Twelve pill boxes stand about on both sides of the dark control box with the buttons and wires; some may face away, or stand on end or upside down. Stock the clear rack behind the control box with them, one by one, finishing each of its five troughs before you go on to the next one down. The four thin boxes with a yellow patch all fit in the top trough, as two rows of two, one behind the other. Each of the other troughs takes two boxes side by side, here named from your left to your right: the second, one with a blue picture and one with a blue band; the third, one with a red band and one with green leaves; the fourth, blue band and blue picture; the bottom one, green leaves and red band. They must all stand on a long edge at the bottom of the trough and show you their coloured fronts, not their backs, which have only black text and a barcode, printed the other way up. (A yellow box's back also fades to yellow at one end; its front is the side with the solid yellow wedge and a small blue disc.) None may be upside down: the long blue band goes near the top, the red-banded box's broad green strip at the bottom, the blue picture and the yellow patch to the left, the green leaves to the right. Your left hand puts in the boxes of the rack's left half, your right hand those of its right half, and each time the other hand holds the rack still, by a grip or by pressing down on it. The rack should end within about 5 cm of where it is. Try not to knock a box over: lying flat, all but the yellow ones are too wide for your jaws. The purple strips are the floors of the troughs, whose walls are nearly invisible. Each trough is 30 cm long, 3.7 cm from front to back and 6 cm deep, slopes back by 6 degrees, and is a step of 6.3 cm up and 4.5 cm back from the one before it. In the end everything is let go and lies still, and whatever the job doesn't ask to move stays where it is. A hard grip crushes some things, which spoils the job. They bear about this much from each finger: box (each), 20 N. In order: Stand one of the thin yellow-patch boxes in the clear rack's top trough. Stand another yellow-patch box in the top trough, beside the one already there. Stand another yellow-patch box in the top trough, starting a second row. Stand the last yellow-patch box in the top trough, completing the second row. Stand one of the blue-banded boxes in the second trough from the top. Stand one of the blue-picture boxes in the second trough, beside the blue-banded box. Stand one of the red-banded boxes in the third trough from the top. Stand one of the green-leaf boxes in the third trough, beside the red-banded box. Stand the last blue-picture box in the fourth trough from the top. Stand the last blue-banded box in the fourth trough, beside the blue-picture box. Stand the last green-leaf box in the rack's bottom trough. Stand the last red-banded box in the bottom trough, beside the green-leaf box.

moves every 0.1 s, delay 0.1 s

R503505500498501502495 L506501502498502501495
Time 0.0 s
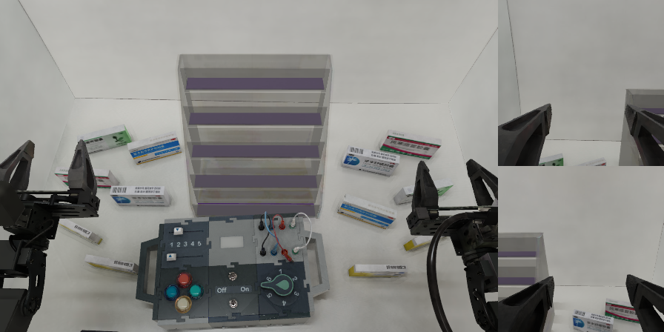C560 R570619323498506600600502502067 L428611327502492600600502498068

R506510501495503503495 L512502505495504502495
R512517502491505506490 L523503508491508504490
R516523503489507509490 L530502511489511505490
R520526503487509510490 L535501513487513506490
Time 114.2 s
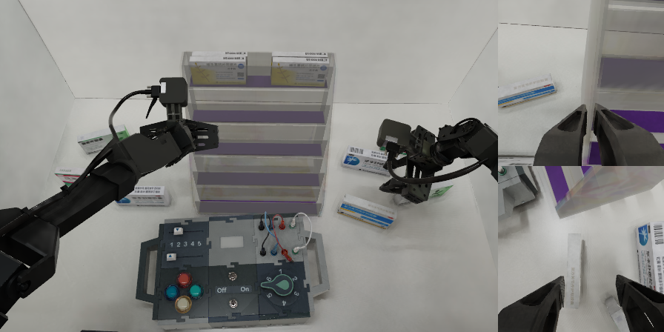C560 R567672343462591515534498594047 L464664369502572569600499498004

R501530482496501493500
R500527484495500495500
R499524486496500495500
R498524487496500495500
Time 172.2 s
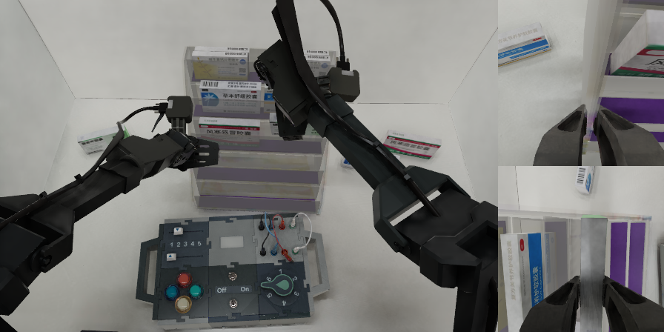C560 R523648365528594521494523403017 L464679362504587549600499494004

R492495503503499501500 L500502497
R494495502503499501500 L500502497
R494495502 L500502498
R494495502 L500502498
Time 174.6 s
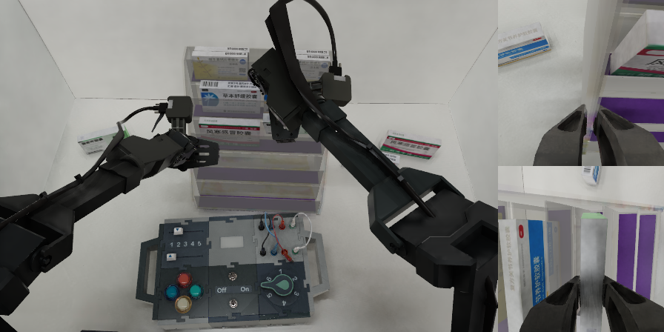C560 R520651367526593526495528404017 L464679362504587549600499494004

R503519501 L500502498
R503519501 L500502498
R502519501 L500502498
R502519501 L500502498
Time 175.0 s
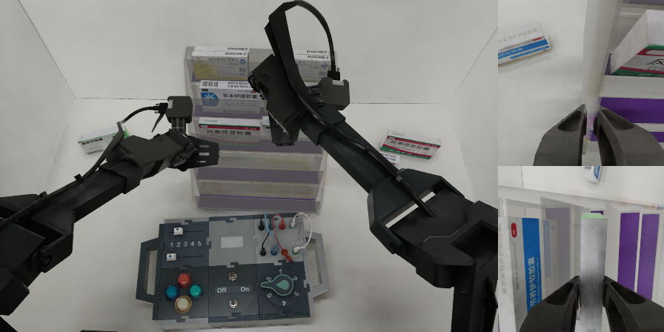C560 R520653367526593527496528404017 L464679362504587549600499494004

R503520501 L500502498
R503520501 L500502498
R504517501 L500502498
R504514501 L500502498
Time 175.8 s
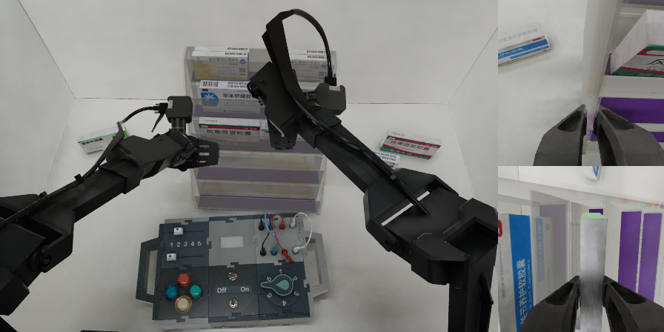C560 R519658368526593526496528404017 L464679362504587549600499494004

R503505500 L500502498
R501503500 L500502498
L500502498
L500502498
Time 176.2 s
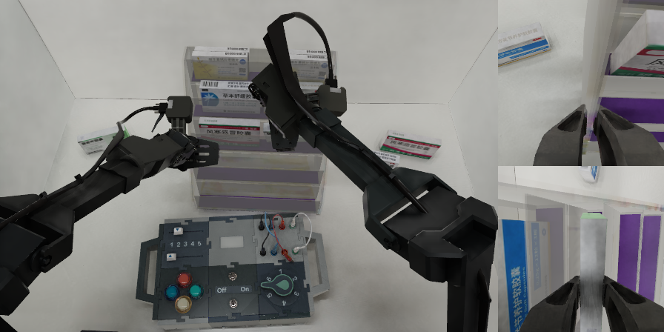C560 R520659368527593525496527404017 L464679362504587549600499494004

L500502498
L500502498
R499499500500500500514 L500502498
R499499499500500500509 L500502498
R499499500500500500505 L500502498
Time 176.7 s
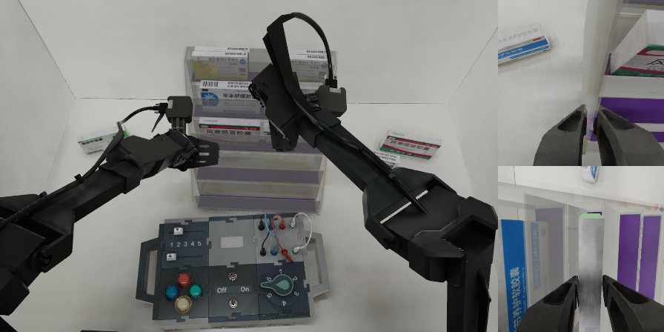C560 R520660368527593525496527404020 L464679362504587549600499494004

L500502498
R498489496 L500502498
R496480493 L500502498
R497470488501501501524 L500502498
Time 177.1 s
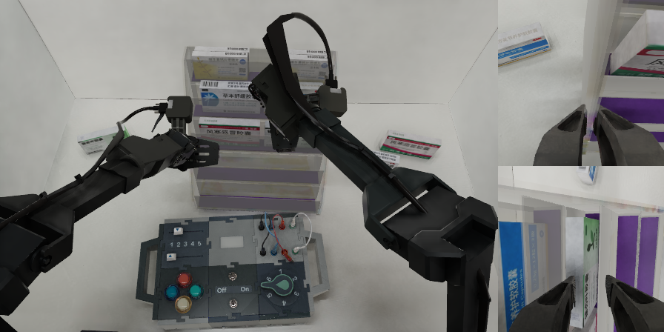C560 R521660367528593524496526404027 L464679362504587549600499494004

R495461485502501502524 L500502498
R507466484501502503515 L500502498
R519476484499504503500 L500502498
R531488486497505503500 L500502498
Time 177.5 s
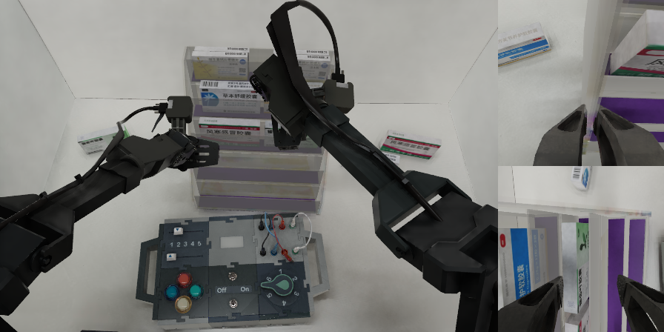C560 R522651362528594522493525403050 L464679362504587549600499494004

R539495489497506503500 L500502498
R542499492497506502500 L500502498
R541501494497505502500 L500502498
R540505496497504502500 L500502498
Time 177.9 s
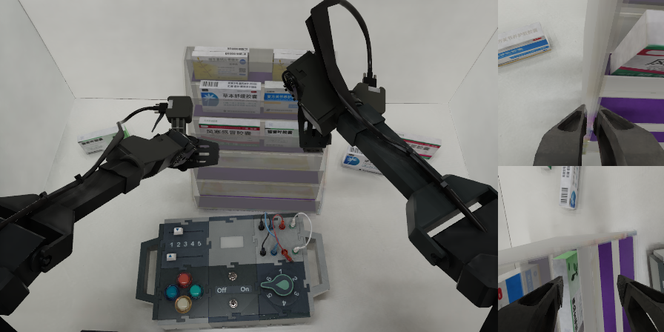C560 R534650359527595516486520403050 L464679362504587549600499494004

R540508498497504502500 L500502498
R538511501497504502500 L500502498
R537514504497504502500 L500502498
R533517507497503502500 L500502498
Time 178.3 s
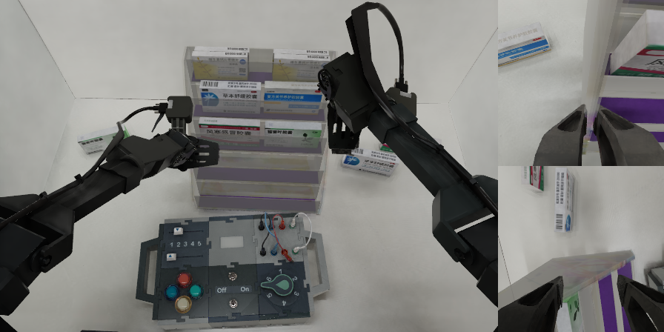C560 R548654358526596511480516403050 L464679362504587549600499494004

R531521510497503501500 L500502498
R527529512495502500500 L500502498
R523533514495501500500 L500502498
R520532516496501500500 L500502498
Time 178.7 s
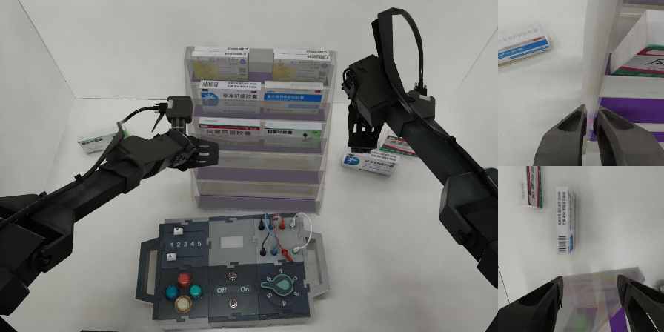C560 R558662362525597506477512403050 L464679362504587549600499494004

R518530519497501500500 L500502498
R517531519497500500500 L500502498
R517530519498500500500 L500502498
R511519513 L500502498
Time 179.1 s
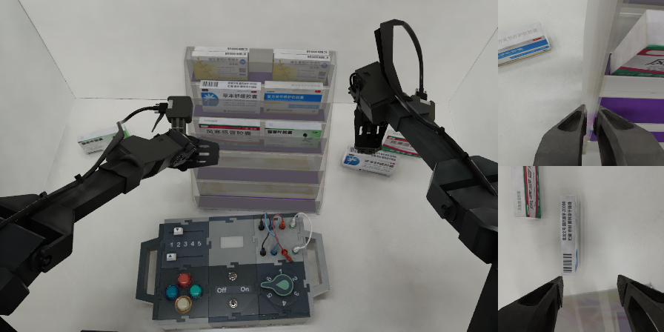C560 R565673367525597501476507403050 L464679362504587549600499494004

R510517511499500500500 L500502498
R508516511499500500500 L500502498
R509517511 L500502498
R508512509499500500500 L500502498
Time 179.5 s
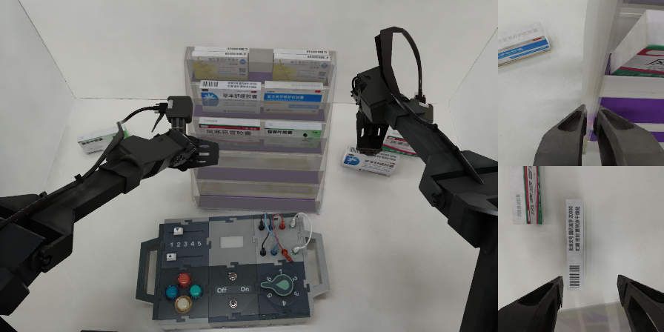C560 R568680370525597498475505403050 L464679362504587549600499494004

R507510507 L500502498
R505509505 L500502498
R504507505499500500500 L500502498
R504506505 L500502498
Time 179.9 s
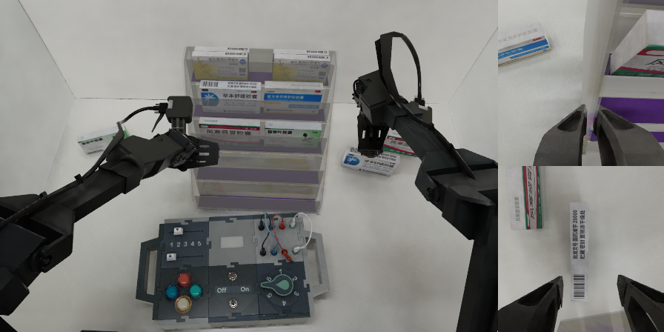C560 R570685372525597497475504403050 L464679362504587549600499494004

R504506504 L500502498
R505506504 L500502498
R504505504 L500502498
R504502504 L500502498
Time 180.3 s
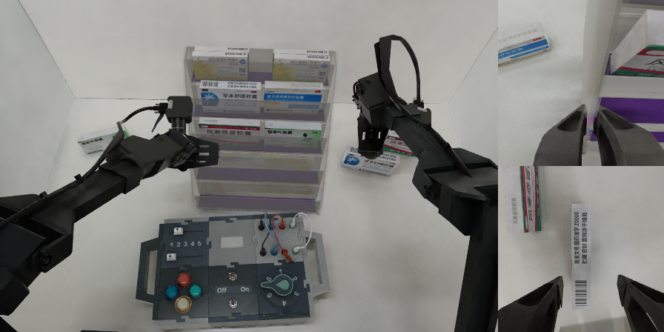C560 R571687372525597496475502403050 L464679362504587549600499494004

R502500503 L500502498
R502499503 L500502498
R502498503 L500502498
R502498503 L500502498
R502498503 L500502498
R501499502 L500502498
